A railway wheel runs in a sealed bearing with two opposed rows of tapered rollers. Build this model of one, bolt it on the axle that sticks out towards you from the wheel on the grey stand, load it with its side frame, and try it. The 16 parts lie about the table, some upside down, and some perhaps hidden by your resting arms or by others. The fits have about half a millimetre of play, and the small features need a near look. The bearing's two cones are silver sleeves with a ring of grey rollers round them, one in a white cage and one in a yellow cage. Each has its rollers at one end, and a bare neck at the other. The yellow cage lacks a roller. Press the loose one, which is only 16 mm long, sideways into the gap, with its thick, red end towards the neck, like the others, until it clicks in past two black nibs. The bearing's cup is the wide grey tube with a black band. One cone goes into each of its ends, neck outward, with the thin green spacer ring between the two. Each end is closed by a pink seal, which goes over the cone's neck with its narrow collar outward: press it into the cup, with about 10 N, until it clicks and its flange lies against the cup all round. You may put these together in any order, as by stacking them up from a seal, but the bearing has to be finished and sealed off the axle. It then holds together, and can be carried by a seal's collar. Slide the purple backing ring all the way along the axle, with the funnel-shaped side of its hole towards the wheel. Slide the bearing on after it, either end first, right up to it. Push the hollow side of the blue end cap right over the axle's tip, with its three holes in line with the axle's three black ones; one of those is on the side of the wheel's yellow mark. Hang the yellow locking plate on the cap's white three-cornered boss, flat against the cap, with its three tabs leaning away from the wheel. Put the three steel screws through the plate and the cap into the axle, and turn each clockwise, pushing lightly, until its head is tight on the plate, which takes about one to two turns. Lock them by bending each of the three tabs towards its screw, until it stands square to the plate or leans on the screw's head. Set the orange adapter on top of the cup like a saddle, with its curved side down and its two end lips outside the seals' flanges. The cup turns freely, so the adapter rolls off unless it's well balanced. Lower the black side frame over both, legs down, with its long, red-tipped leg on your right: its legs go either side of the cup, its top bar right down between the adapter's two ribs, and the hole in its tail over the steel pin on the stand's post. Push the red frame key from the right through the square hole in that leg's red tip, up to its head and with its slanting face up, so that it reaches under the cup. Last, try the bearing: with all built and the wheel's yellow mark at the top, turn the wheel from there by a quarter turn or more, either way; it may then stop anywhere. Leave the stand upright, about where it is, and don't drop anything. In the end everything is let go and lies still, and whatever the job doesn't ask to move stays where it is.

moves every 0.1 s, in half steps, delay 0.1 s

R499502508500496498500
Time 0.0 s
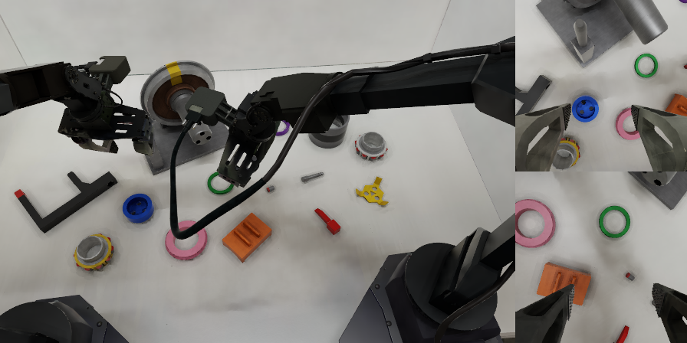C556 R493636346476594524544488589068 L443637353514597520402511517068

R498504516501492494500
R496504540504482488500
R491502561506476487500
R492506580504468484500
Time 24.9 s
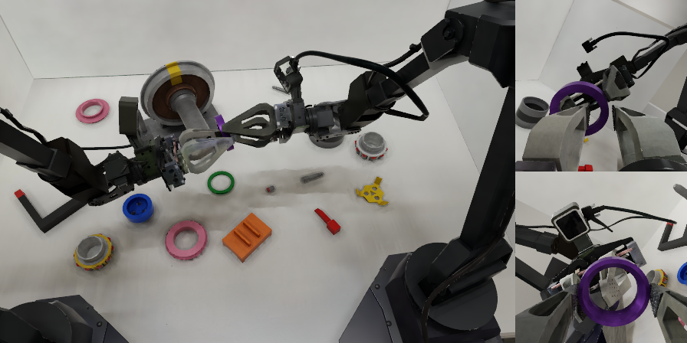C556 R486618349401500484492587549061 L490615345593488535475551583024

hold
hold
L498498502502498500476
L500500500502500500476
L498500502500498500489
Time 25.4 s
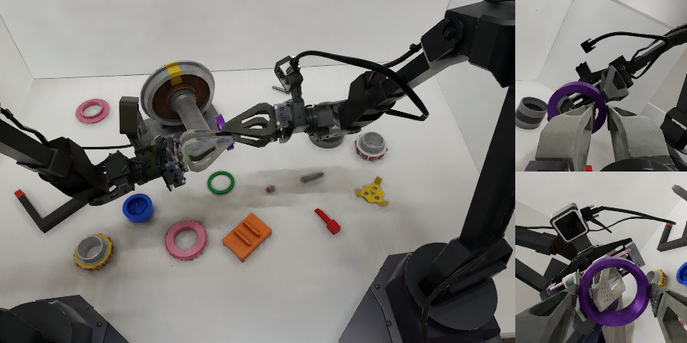C556 R486618349401500484492587549061 L490615345593488535476550583012

L500500500500500500490
L498500500500500500490
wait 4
R500500500502500500514
R500500500502500500507
R500500498500500500506
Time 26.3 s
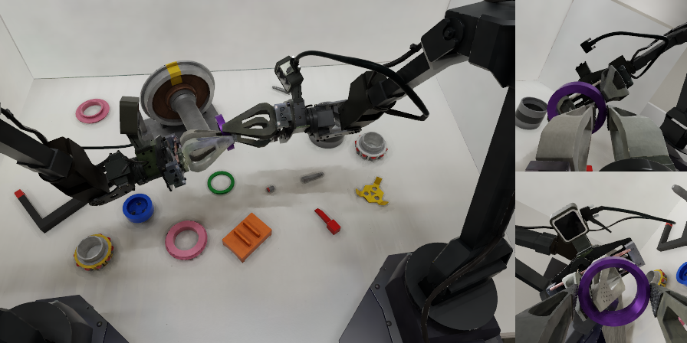C556 R486618349401500484492587549064 L490615345593488535476550583011

hold
hold
hold
R514502502
R525500506
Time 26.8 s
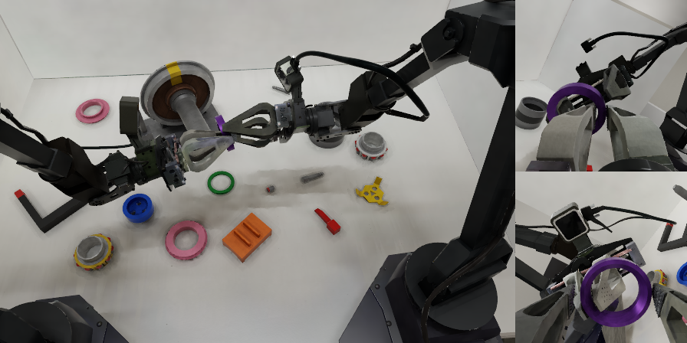C556 R486618349401500484492587549067 L490615345593488535476550583011

R537500508
R541498510
R537496508
R530496505
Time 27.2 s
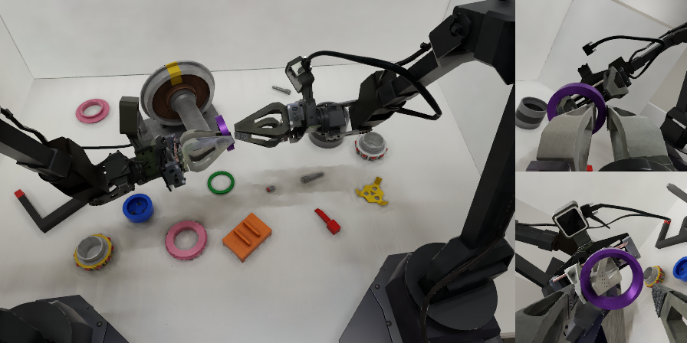C556 R492619350401500484492587548067 L490615345593488535476550583011

R522496503
R518494503
R520494503
R520494503
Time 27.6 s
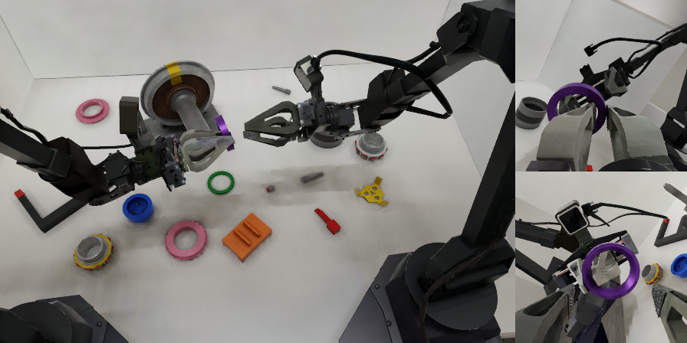C556 R495619351401500484492587548067 L490615345593488535476550583011

R522496503
R516496502
R510496502
R506496503
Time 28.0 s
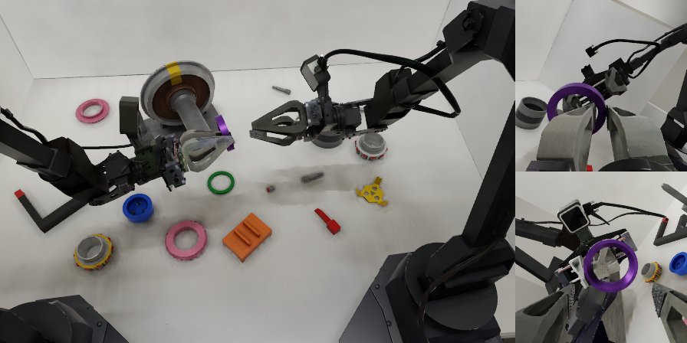C556 R498619351401499484492587548067 L490615345593488535476550583011

R504496501
R504496501
R502496502
hold
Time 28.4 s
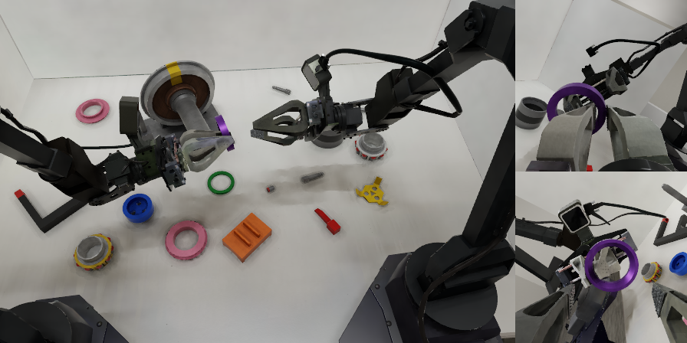C556 R498619351401499484492587548067 L490615345593488535476550583011

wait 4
R506498499499498494500 L502502502499498504490
R511500496497496491500 L501504504498496510490
R527500494495492481500 L501508508499494520490
R540504492490490472500 L502512510496492528490
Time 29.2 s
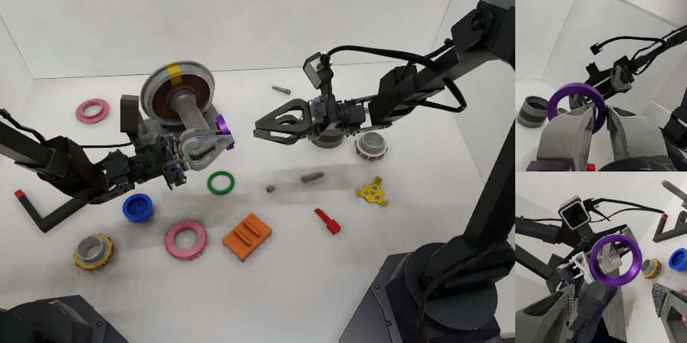C556 R500618350402503482494588547067 L490615346593492536472549582011

R554506494491492464500 L496516514495486534490
R559508497492494460500 L492518513494482538490
R565510500492498456500 L489524521494480538490
R566514502492500456500 L488526528492478537490
